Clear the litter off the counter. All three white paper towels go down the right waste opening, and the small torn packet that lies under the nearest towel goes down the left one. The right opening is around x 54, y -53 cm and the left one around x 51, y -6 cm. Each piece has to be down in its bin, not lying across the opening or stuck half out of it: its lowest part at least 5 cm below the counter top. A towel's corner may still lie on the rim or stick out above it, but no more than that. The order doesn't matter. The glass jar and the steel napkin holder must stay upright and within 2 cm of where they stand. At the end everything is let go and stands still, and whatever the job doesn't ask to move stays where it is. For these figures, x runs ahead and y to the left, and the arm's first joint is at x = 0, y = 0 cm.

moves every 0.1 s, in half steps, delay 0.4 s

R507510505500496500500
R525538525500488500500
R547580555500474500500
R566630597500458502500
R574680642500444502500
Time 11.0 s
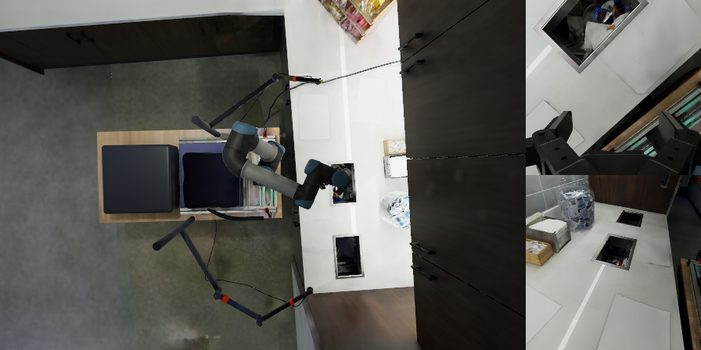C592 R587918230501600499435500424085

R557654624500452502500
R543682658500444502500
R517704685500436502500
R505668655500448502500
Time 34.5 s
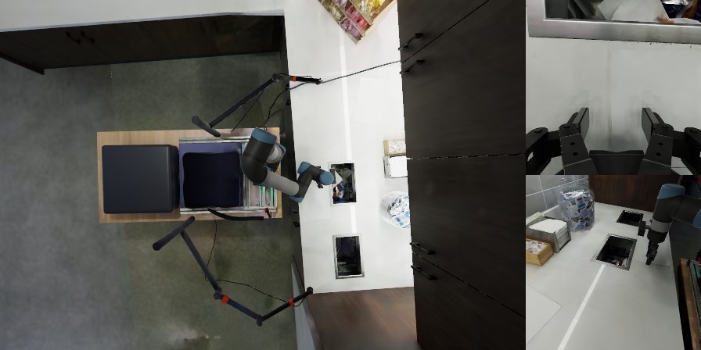C592 R587995227500600500511500401051

R500502500500500500486
R500502500500500500488
R500500500500500500491
R500500500500500500491
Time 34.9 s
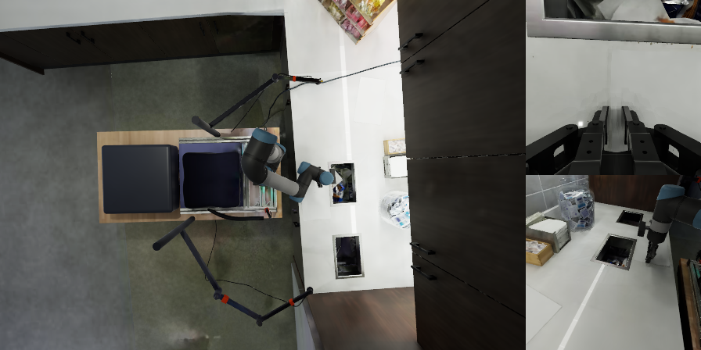C592 R587996227500600500511500401012

R500500500500500500491
hold
hold
hold
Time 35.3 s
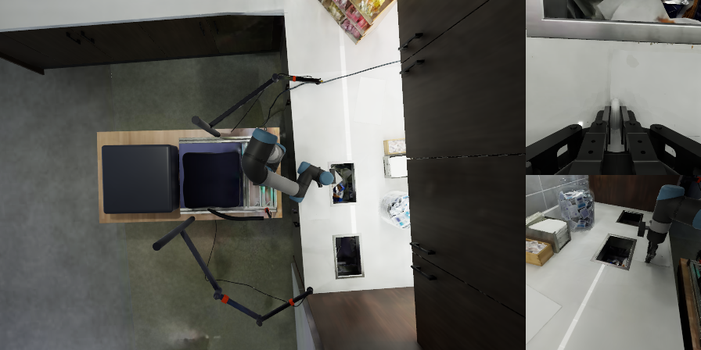C592 R587996227500600500511500401009

hold
R501486496
R501472492
R505442471
R506416453
R509392428
R511374410
R511364396
R512358388
R509390412
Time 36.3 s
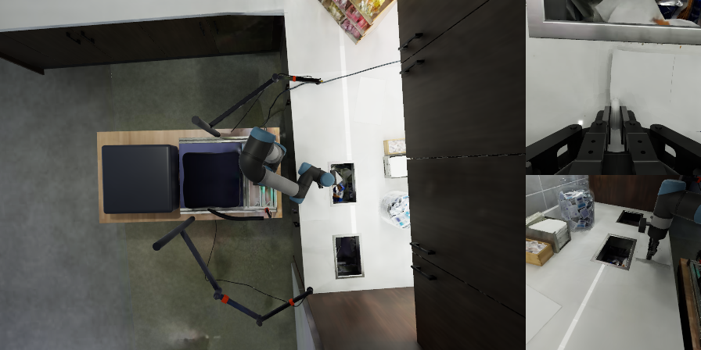C592 R587989224499600500511500401009

R509390408
R509388406
R511378394
R512370386
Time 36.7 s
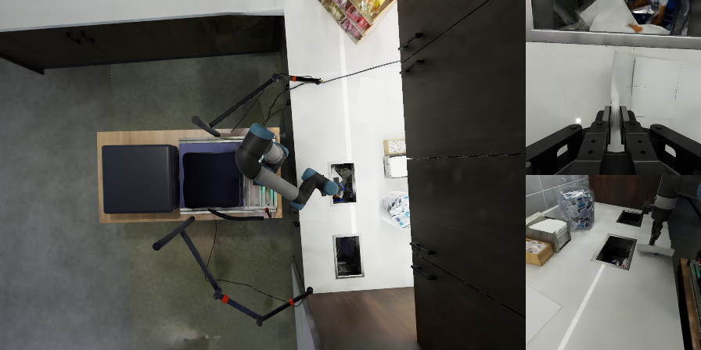C592 R589974212499600500511500401009

R511364380500486498491
R509396406500486500491
R508394404500474500491
R510394402500464500491
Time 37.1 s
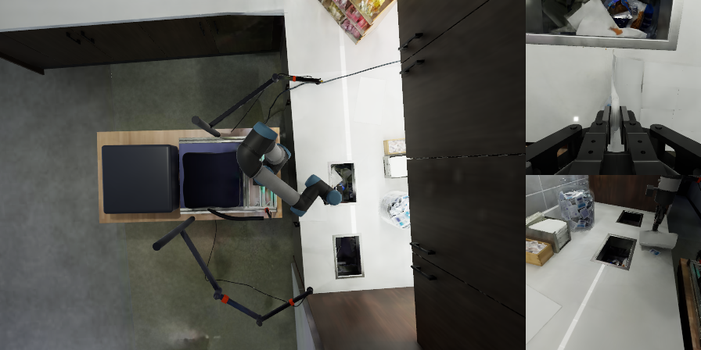C592 R590961201500600500511500401009

R511384392500454500491
R512376382500448500491
R511370376500444500491
R508398402500458500491
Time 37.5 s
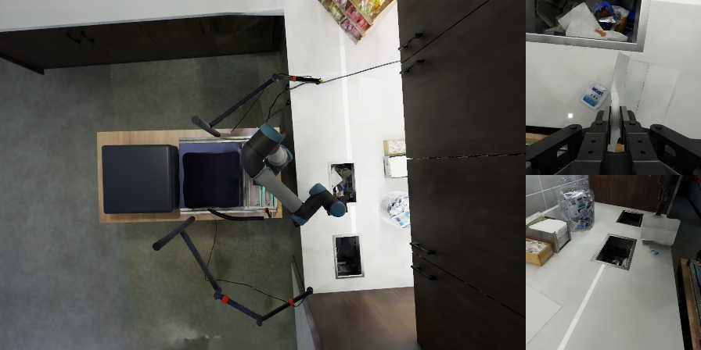C592 R592948189500600500519500402009

R508398402500456500491
R508396398500456500491
R506418421500466500491
R505440441500476500491
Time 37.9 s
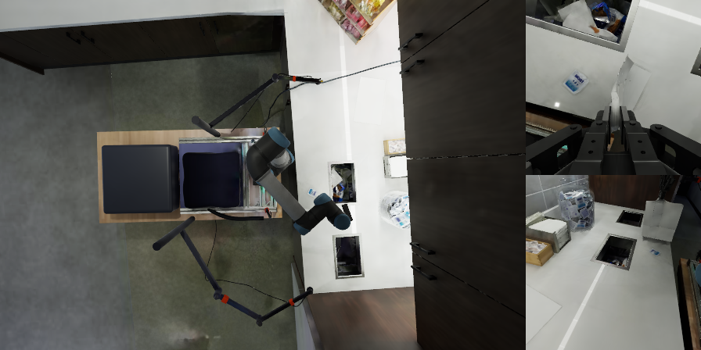C592 R593934175500600500539500408009

R502464464500486500491
R500480480500492500491
R499490490
R499494494
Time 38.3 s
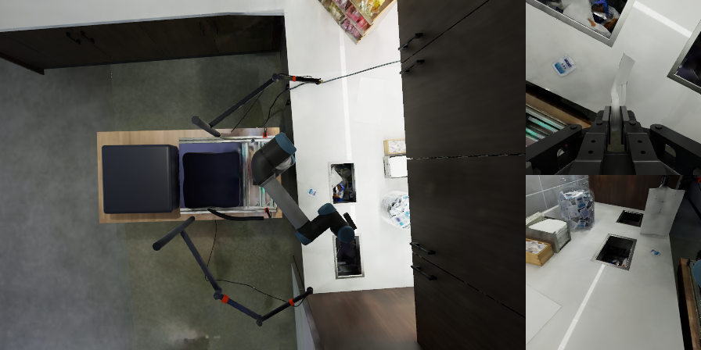C592 R594923165500600500554500416009

R500496496
hold
hold
hold
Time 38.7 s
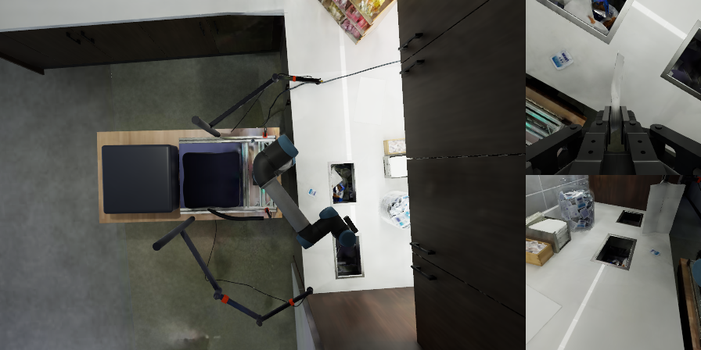C592 R594921163500600500557500418009

hold
hold
hold
hold
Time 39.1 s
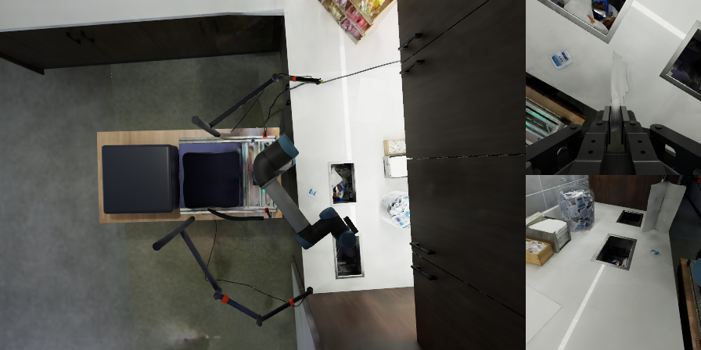C592 R594920163500600500557500418009

hold
hold
hold
hold
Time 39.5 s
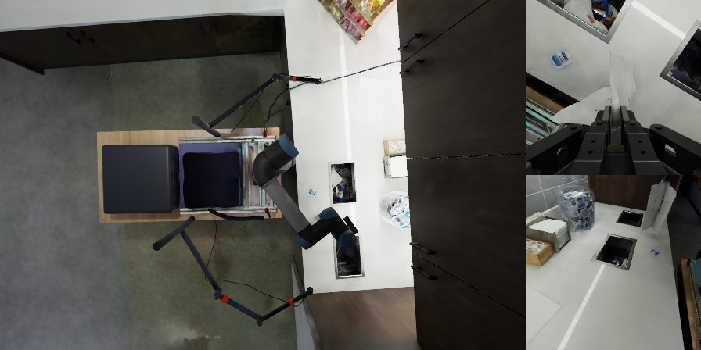C592 R594920163500600500557500418009

hold
R504498498
R514494484500492496491
R530490466501484494491
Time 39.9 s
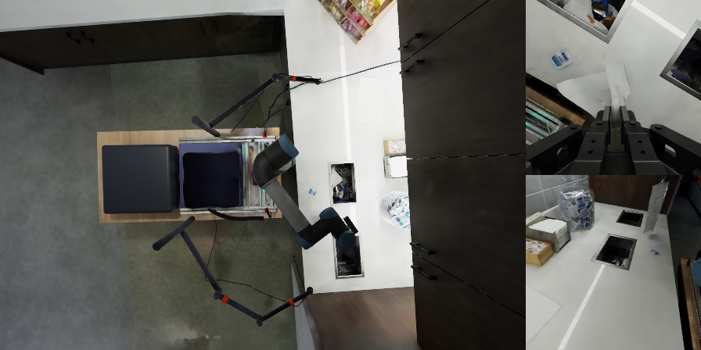C592 R594921163500600500556500417009

R549484442501472490491
R570480415500460486491
R587476391500450482491
R603476369497440478491
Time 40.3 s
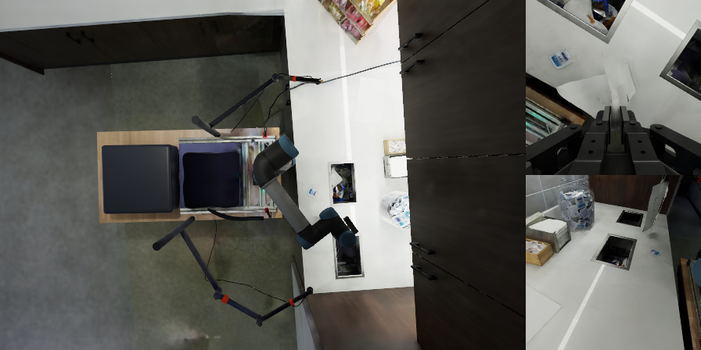C592 R595920162500600500558500418009

R613478351497434474491
R619482336493428473491
R620488328491424473491
R619494322488422471491
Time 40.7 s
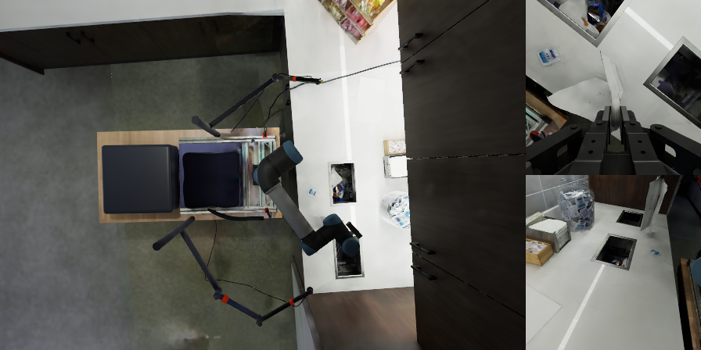C592 R604918152506600501571497429009

R613500323484422472491
R606506326484424472491
R597512335483430474491
R584516351483436476491
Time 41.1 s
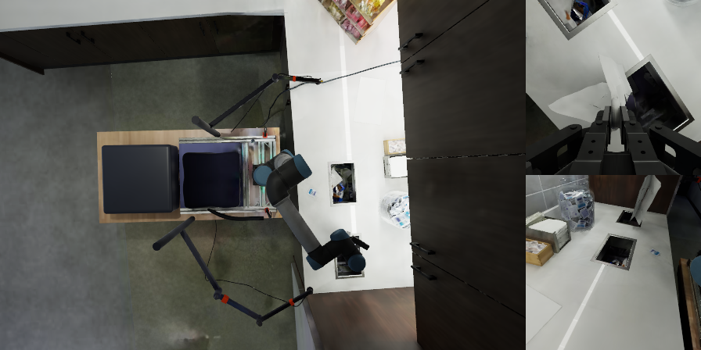C592 R618916133516599502588486454009

R571518368483444480491
R555516392486456482491
R541514420488468487491
R526508446493480491491
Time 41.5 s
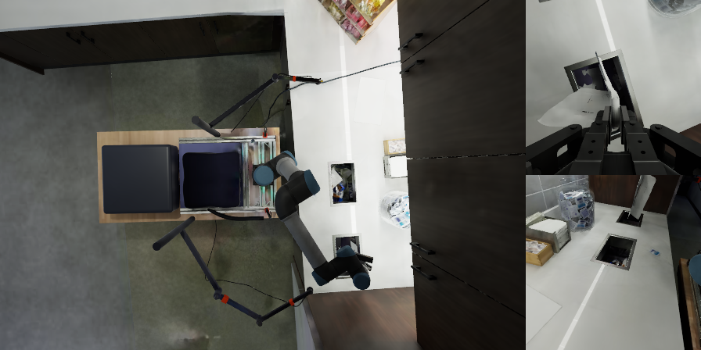C592 R631917113527596503595474484009

R514506468495488495491
R506502481498494496491
R503502490
R501500492
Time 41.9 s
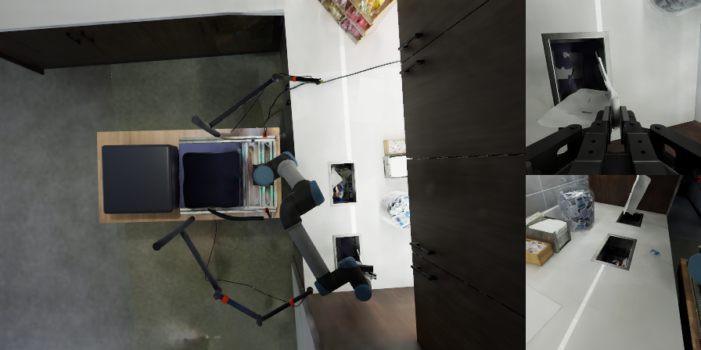C592 R637919101533594502594467502009

R501500494
R499500494
hold
hold
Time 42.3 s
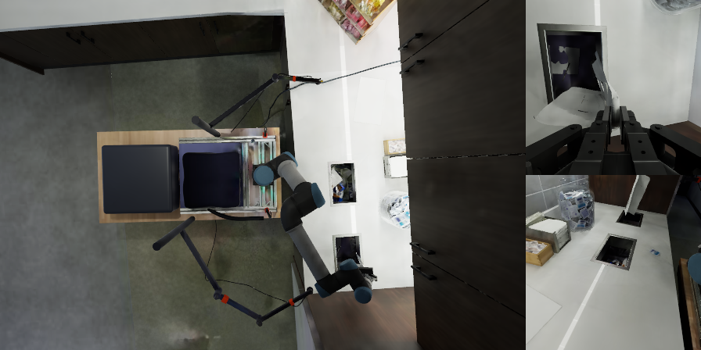C592 R638919100534594502594466505009

hold
hold
hold
hold
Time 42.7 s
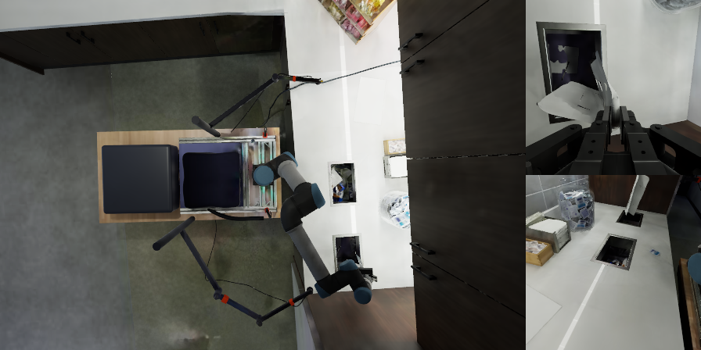C592 R638919099534594502594465505009

hold
hold
hold
hold
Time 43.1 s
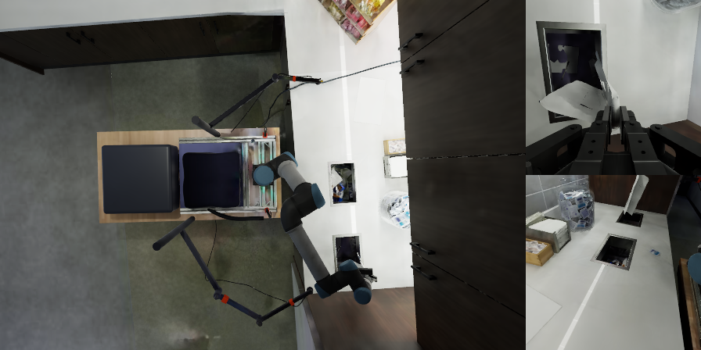C592 R638919099534594502594465505009

hold
hold
hold
R504516498
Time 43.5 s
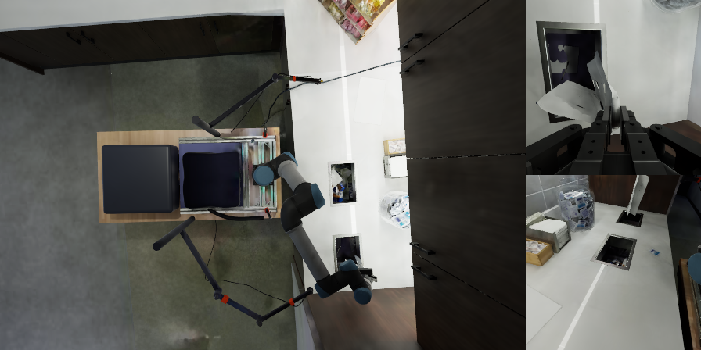C592 R638919099534594502594465505009

R508560487
R515624476
R520698467
R518762470
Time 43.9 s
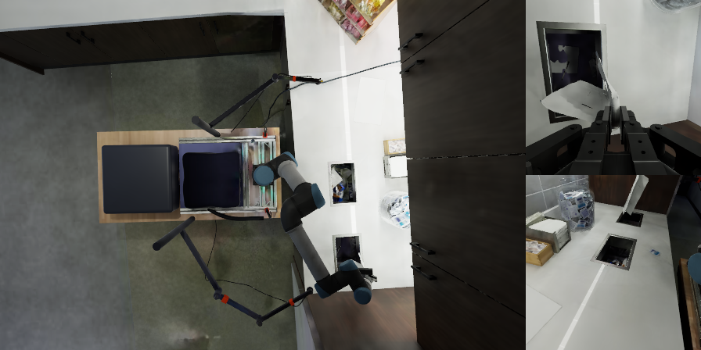C592 R638919099534594502594466505009

R513722478
R505748493
R497760508
R496706513
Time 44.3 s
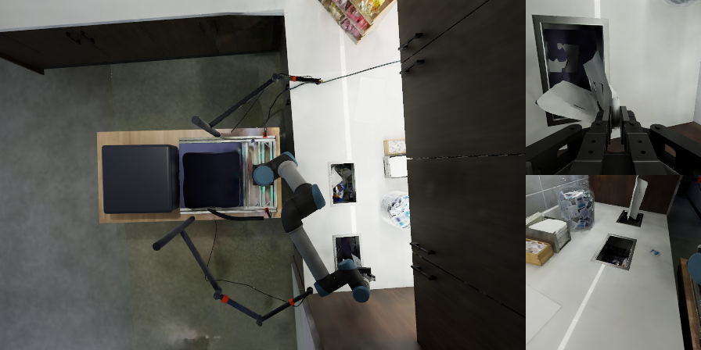C592 R640935096534594502594465505009

R489712524
R484690532
R484660532
R487614526
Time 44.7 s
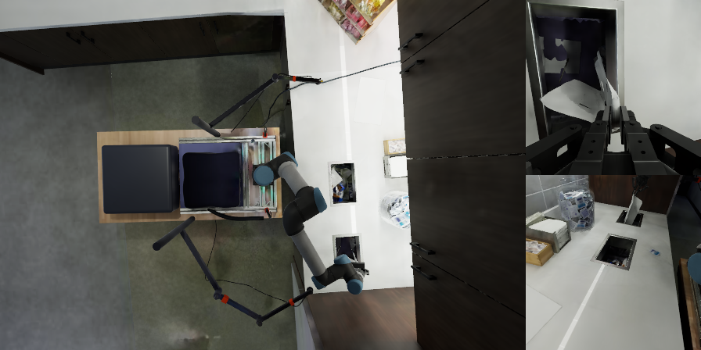C592 R640964095534594502594465505009

R492572517
R495540511
R499522506
R500512504
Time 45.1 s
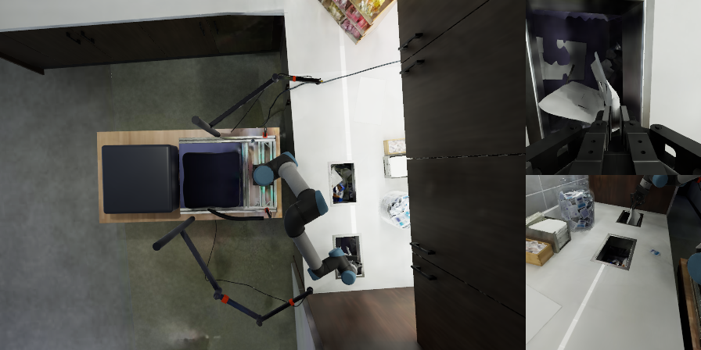C592 R638985098534594502594465505009

R500508502
R500506502
R500504502
hold
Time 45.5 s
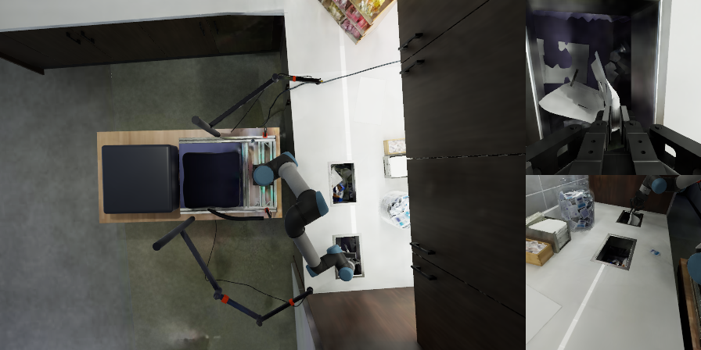C592 R638989099534594502594465505009

hold
hold
hold
hold
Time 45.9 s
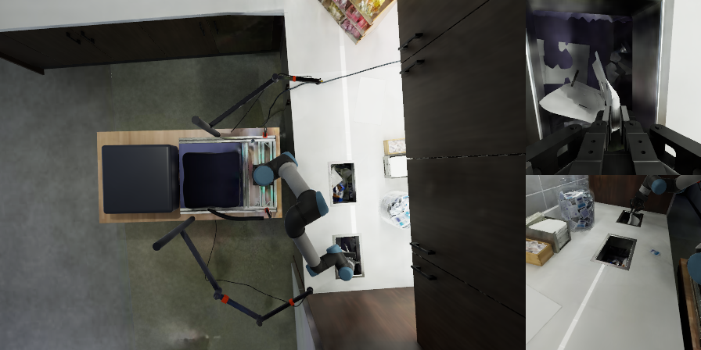C592 R638990099534594502594466505009

hold
hold
R500496500500500500540
R500492500500500500540
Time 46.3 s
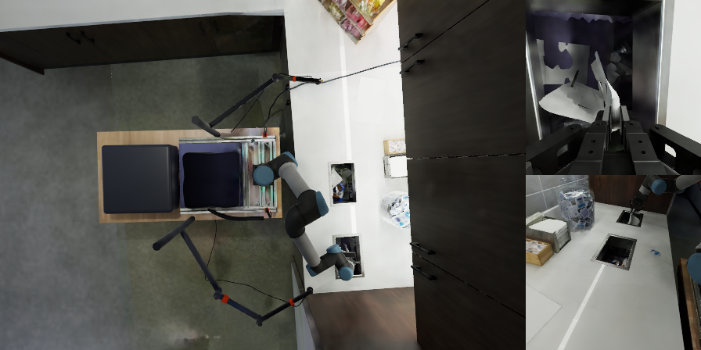C592 R638990099534594502594466505009

R500486500500500500540
R500478500500500500540
R488460516498500500540
R476442531498500500540
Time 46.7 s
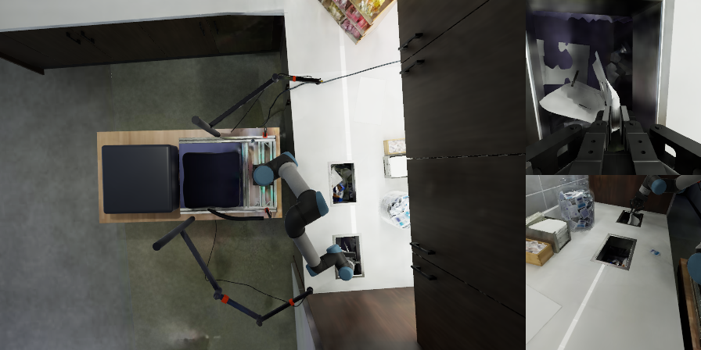C592 R638990099534594502594466505009

R477448529498500500539
R481458525498500500536
R488472514498500500529
R493482507500500500516
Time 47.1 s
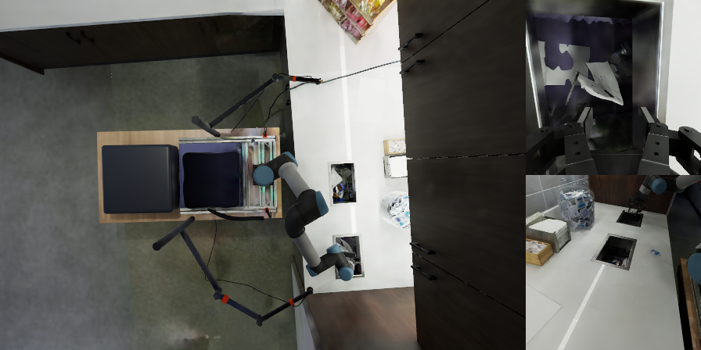C592 R637988100534594503594466505049

R496488502
R496490500
R498492498
R498494498
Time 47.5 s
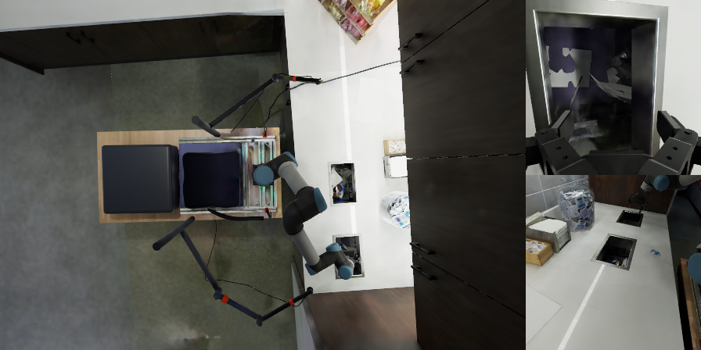C592 R635984103534594502594466505085

R500496496
hold
hold
hold
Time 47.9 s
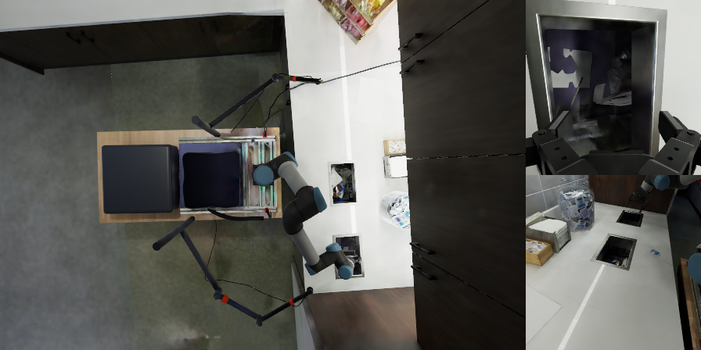C592 R635983104534594503594466505085

hold
hold
hold
hold
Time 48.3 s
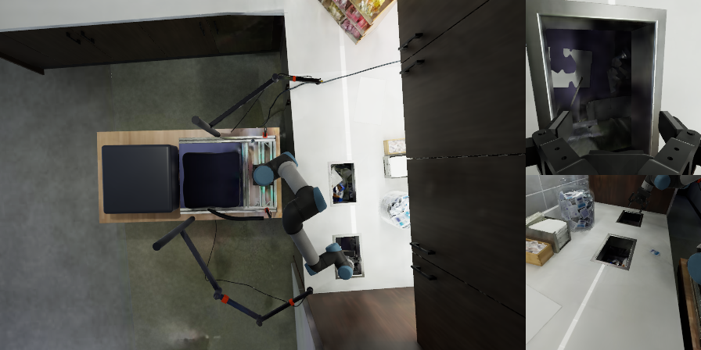C592 R635983103534594503594466505085

hold
R500504502
R500504502
R500504502
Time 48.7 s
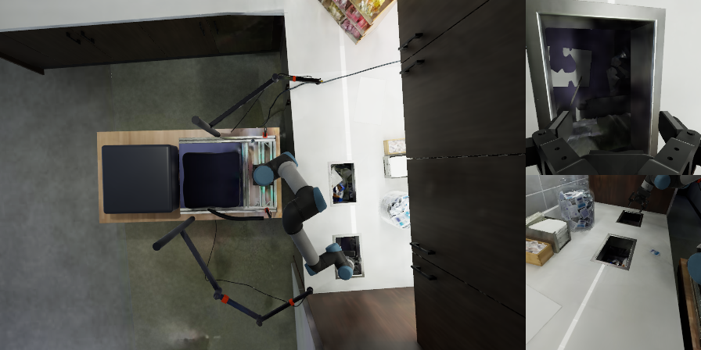C592 R635983103534594503594466505085

R500504502
R500504502
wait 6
R497496510
R491488541502506504500
R478478587505512507500
R461464642508520513500
R439456697508526519500
R413454746509534525500
R424464703506528519500
R403472727507532523500
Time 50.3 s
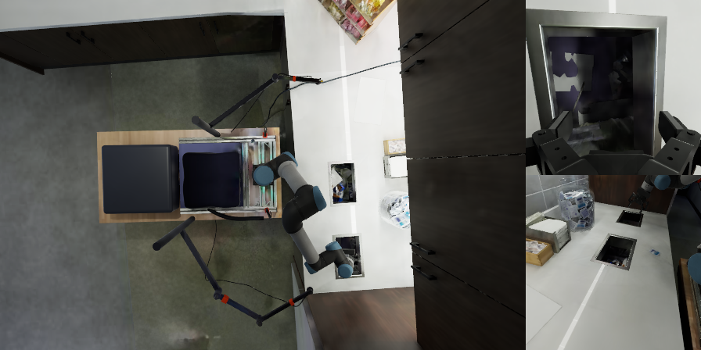C592 R633983110532595503595468502085

R381484748507534525500
R399488700504528520500
R376500723503532522500
R357514731501534524500
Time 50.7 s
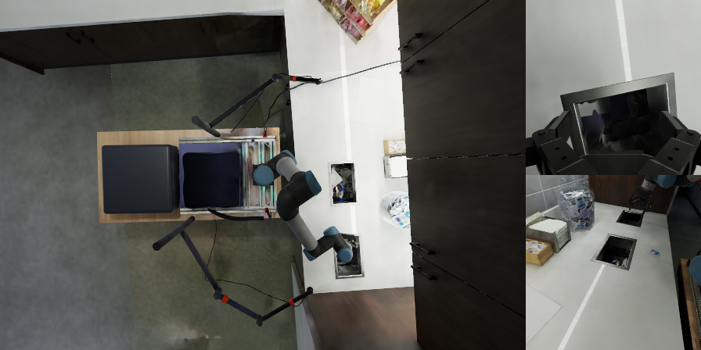C592 R624978136523597504597477488085

R381514684500526520500
R364526692498528520500
R357536685498528520500
R355544679496530521500
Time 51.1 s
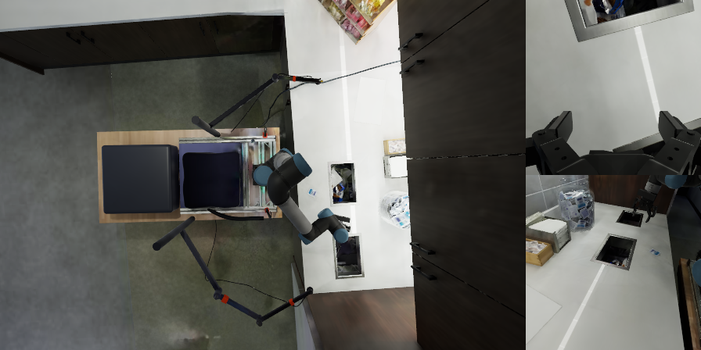C592 R611978162514599503596487475085

R364546660496526519500
R392538622496522515500
R427526579497514508500
R455514546499508504500
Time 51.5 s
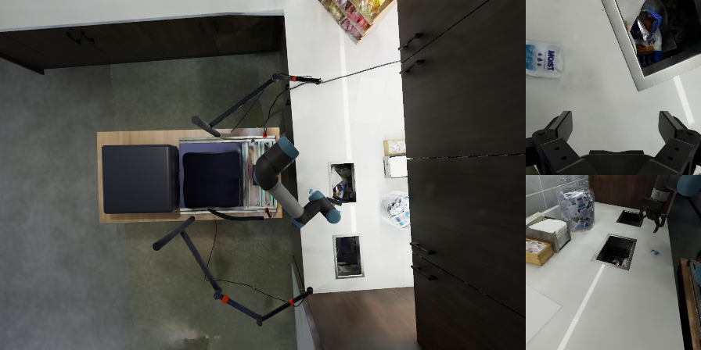C592 R594981186506600502593495464085

R477506523
R489502511
R495498505
hold
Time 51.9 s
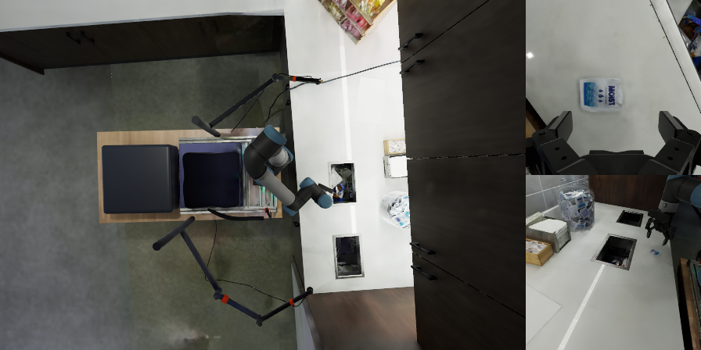C592 R582986200500600501590500456085

hold
hold
hold
hold
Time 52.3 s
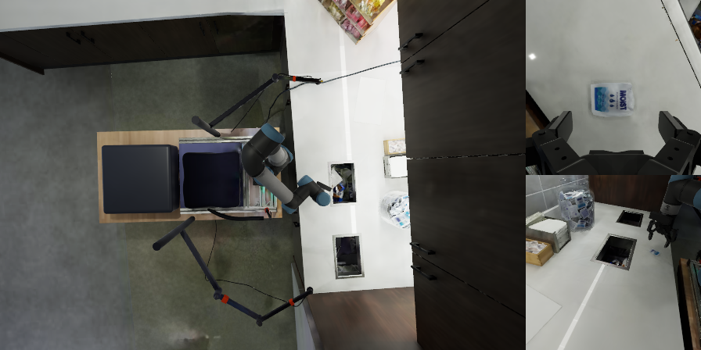C592 R581986201500600501590500456085

hold
hold
R502526498
R502568502
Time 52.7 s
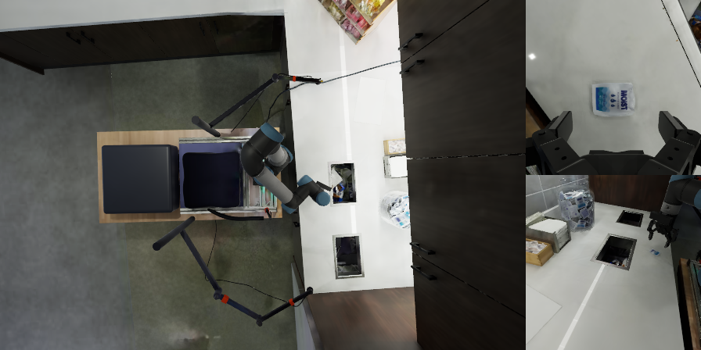C592 R581986201500600501590500456085

R502590504500502500500
R500580504
R499560504
R499536504
R498520502
R500510502
R500506502
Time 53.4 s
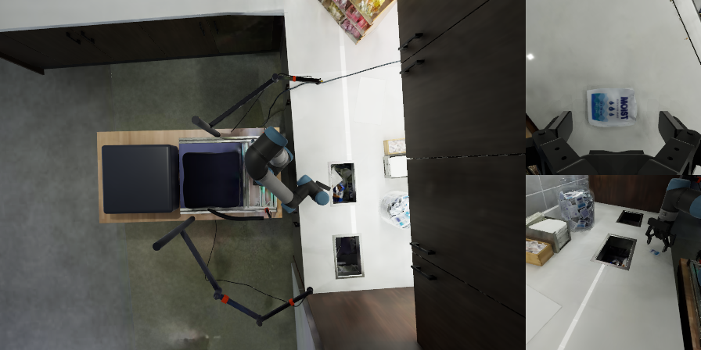C592 R581995201500600500589500455085

hold
hold
hold
hold
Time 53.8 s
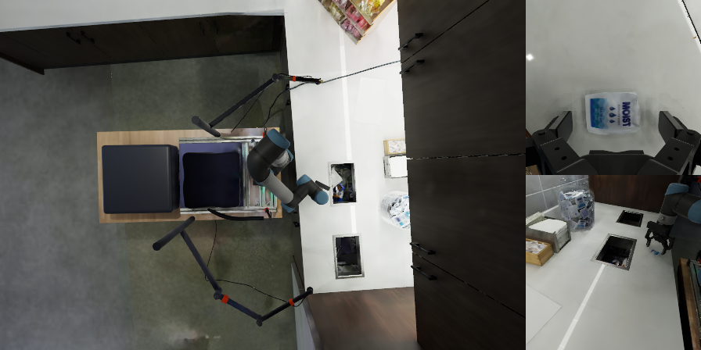C592 R581997201500600500589500455085

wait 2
R500498500500500500460
R500498500500500500460
R500498500498500500460
hold
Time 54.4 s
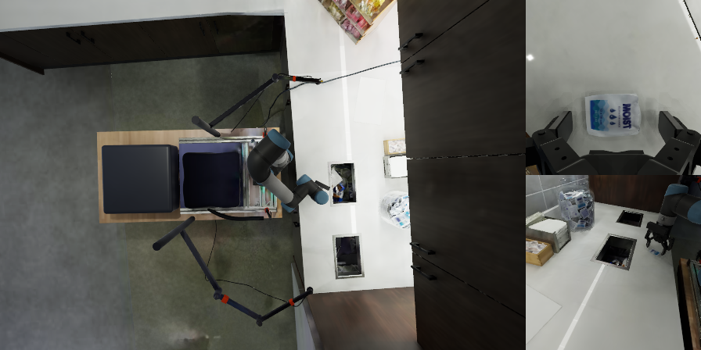C592 R581998202500600501589500455085

R500498498498500500460
R502498498500500500460
R502500498500500500460
R502500500500500500460
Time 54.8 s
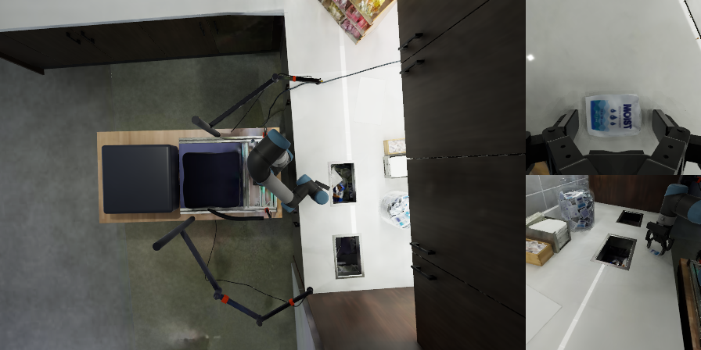C592 R581998202500600500589500455059

R500500500500500500460
hold
hold
hold
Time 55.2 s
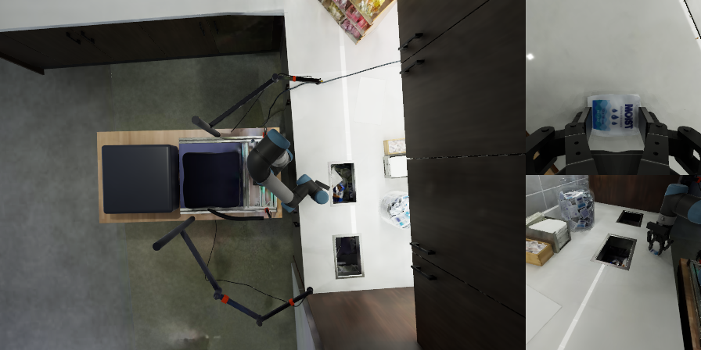C592 R581998202500600500589500455045

hold
R500488500
R500476500
R519454506
R540434511
R537442510
R531456508
R519474506
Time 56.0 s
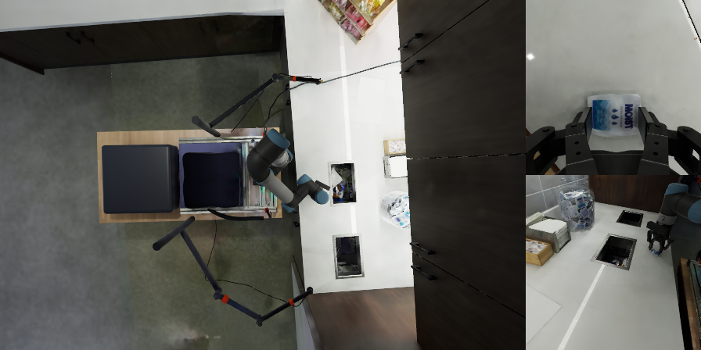C592 R581996202500600500589500455044

R508486503
R504492501
R502496502
hold
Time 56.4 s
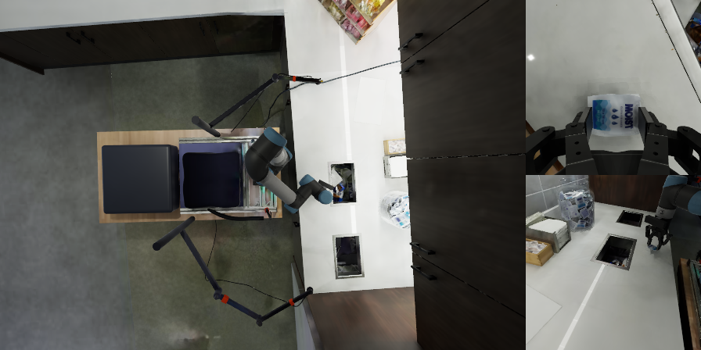C592 R585990203499600500589501455044

hold
hold
hold
hold
